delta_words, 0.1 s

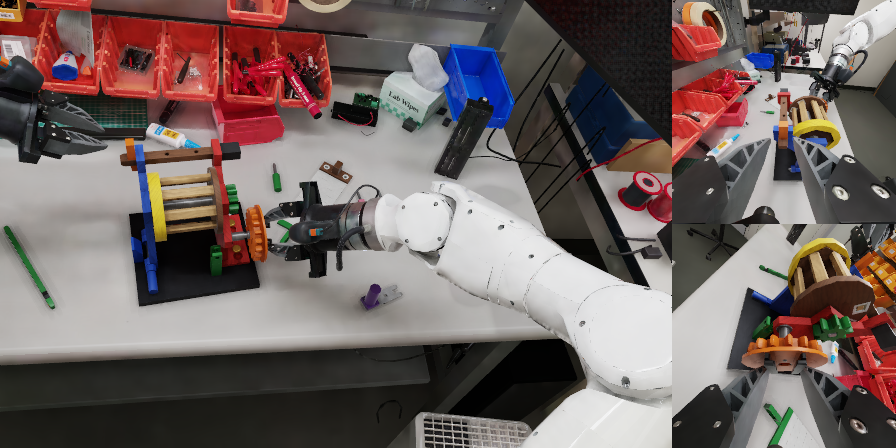R 34 759 540, -75 61 25, -22 -59 77, 34. L -228 633 580, 83 50 23, 28 -3 -96, 26. Camera 858, 15 79 60, 98 -18 0

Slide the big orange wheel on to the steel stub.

R left 3 near 2 tipaway 0 close 34 L right 0 tipaway 0 close 1
